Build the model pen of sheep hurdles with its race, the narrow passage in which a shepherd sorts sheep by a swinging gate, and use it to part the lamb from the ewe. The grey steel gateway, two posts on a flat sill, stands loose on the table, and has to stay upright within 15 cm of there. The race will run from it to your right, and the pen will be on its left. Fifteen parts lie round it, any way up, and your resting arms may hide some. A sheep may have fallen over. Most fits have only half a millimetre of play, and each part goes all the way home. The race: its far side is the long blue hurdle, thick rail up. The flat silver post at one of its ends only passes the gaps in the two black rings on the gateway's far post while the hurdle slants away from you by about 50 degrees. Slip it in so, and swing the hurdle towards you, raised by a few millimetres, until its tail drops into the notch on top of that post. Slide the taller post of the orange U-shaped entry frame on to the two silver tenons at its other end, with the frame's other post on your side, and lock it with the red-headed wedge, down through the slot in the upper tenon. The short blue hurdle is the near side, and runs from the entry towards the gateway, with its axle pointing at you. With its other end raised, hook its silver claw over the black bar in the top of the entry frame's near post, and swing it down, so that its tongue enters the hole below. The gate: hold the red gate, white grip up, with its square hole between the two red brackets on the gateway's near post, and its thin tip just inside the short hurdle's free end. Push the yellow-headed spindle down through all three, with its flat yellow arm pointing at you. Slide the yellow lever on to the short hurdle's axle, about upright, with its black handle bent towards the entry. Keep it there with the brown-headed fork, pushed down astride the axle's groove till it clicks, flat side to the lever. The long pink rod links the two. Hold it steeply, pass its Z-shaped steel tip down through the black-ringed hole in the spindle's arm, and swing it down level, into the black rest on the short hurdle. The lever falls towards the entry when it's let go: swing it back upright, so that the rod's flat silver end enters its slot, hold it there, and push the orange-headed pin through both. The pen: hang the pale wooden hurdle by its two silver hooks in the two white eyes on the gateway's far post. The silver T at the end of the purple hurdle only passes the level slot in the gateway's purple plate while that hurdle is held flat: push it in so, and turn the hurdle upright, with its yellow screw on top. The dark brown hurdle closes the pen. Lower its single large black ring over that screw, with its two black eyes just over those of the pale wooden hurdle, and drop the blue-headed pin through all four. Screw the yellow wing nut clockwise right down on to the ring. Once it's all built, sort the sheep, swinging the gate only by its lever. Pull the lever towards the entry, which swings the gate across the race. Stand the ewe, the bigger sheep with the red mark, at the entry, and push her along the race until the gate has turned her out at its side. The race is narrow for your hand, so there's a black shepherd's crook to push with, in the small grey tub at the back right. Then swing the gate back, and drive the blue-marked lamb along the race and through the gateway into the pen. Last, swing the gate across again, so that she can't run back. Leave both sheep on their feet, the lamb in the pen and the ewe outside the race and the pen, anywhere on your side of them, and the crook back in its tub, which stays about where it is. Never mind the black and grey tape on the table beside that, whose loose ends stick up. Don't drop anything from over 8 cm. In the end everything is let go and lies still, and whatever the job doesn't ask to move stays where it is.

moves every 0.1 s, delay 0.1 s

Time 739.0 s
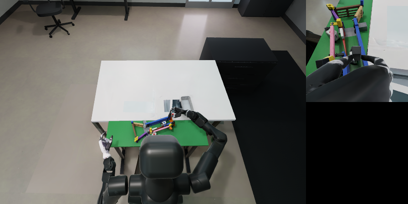C556 R534777407424562482483508598015e605736341 L415769361546459579414503551055e420795253

R495497499e499492503
R497497500e499492503
R498496501
R498495501
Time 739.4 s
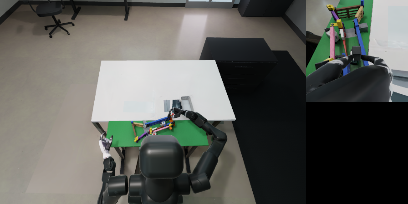C556 R532777407424562481483509598015e604735342 L415769361546459579414503551055e420795253

R498496500
R499497500
R499498500
hold
